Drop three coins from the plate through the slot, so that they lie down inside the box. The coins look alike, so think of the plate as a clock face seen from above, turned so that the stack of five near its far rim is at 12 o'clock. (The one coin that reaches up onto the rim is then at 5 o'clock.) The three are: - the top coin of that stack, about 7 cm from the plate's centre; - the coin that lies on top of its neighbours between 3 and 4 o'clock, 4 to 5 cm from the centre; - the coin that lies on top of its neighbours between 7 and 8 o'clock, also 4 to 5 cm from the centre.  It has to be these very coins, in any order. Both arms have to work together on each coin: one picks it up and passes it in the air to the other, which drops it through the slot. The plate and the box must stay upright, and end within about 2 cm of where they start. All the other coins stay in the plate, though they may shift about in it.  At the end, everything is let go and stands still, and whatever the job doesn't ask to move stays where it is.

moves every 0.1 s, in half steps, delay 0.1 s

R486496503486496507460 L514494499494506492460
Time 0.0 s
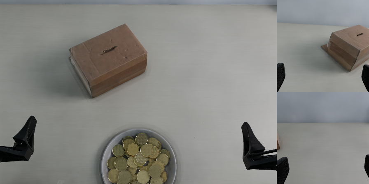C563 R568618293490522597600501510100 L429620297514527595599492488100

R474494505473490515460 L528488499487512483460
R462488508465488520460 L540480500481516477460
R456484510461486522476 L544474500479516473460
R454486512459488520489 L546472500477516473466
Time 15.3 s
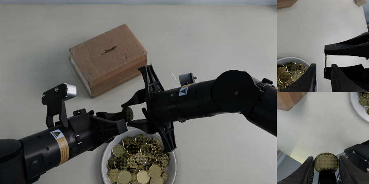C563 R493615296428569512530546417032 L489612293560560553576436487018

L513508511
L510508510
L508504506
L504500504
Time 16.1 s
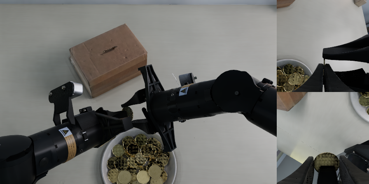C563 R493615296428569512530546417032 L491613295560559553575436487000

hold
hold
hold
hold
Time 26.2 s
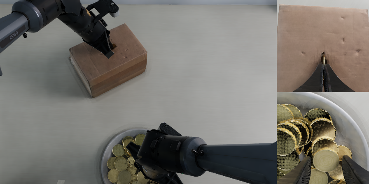C563 R510663274506600498577495436036 L477636359535592520553498415006

R498500500500500500495 L500500500500500500511
hold
hold
hold
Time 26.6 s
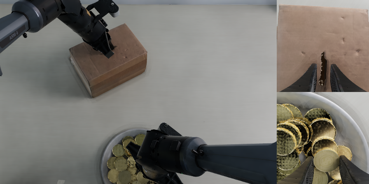C563 R510663274506600498577495436033 L477636359535592520553498415017

hold
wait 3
L504472490500494500500
L509444480500490500500
L511424473500486502500
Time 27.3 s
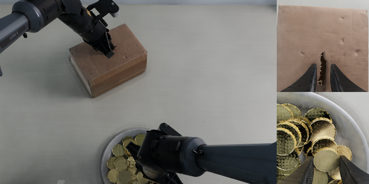C563 R510663274506600498577495436033 L478635358535592520554498416017

L516424455500476502500
L519432441502468502500
L515450443502468502500
R500480502 L513460437504464500500
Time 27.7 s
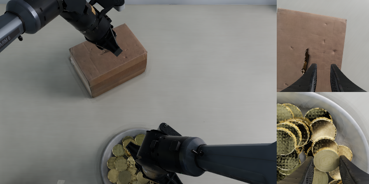C563 R510663274506600498577495436033 L482625350531592523563498423017

R500460502 L511460435506462496500
R502456500 L510464446508466496500
R500438502494504510500 L507460444510466490500
R498426504491508518500 L507458438511462487500
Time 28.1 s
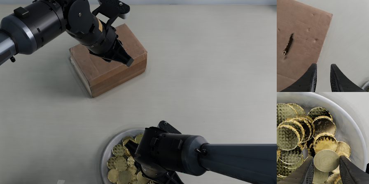C563 R509658275506600498577495436033 L485620338526592531578499437017

R498432502489508521500 L504462448511468487500
R496438504487510527500 L503462444511468483500
R496444506487512533500 L501460438513466479500
R496456504489510529500 L500466450511472481500
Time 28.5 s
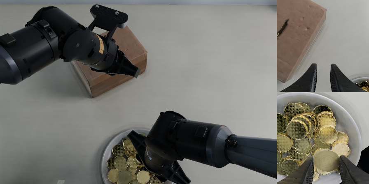C563 R508649276494600493574500433033 L486616328526589538587496451017

R496456508491512532500 L500464448511472475500
R493450516494514536500 L499464440511472469500
R493458514497512530500 L498470452509478474500
R485452521502514534500 L498470450509478470500
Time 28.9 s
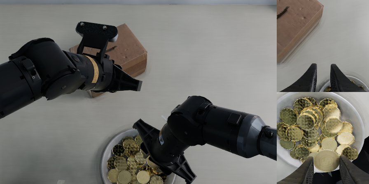C563 R507641278475596489568510427033 L486612316531583547593485466017

R479444529504516540500 L495468440508478464500
R472432539504520546500 L495470430504478456500
R464426544506522548500 L493472428502478452500
R473446531506516534500 L496476456502486466500
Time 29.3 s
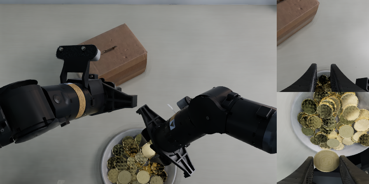C563 R503633283454589494557524421033 L486610304541575552591467476017

R471446533507516532500 L496480460501488468500
R472444537509516532500 L496482460499492468500
R470438541509516532500 L494484458497492468500
R474440539511516530500 L494486466497494472500
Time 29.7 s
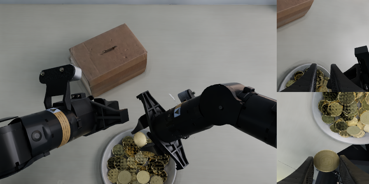C563 R498627288442581500546533418033 L485609296549568554586451483017

R480444535511514524500 L495486474499496476500
R483450531509512520500 L497488480499498480500
R487456529509510518500 L497488484499500484500
R491460524509508516500 L497488488501500486500
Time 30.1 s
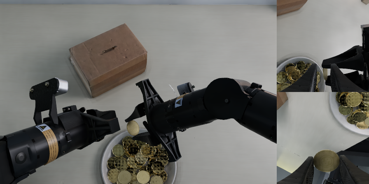C563 R495622291435576505539539416033 L484609292555565553581443486017

R493464522507508514500 L498488490501500488500
R493464520507506514500 L498488492502500490500
R493464520507508514500 L500488492502500490500
R493464520509508514500 L500490492502500490500
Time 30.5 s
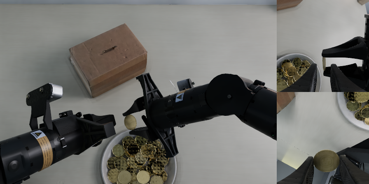C563 R494619294432573507535541416033 L484608290558562552578438487017

R497468518509506512500 L500490494502500492500
R499472514506504510500 L498488498502500494500
R501476512506504508500 L498488500
R500478510504504506500 L498488502
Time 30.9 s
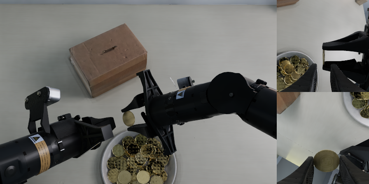C563 R493618295430571509533543416033 L484608289560561552576436488017

R500478508504504506500 L500490502
R500478508504504506500 L500490502
R500484508504504504500 L500492502
R500490506 L500494502
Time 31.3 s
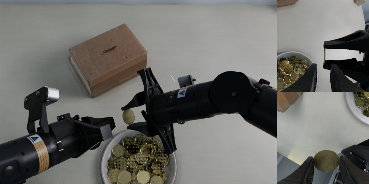C563 R493616295429570511532545416033 L484608289560561552575435488017

R500494504 L500496502
hold
hold
hold
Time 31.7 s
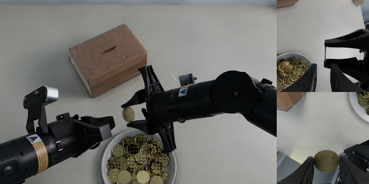C563 R493615296429569512530546416033 L484607289561560552575435487017

hold
L513508511
L523516519
L529518523
L527524523
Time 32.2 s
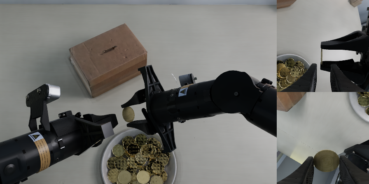C563 R493615296429569512530546416033 L486607291562558552574434486017

L521522519
L517520515
L515518513
L513516513
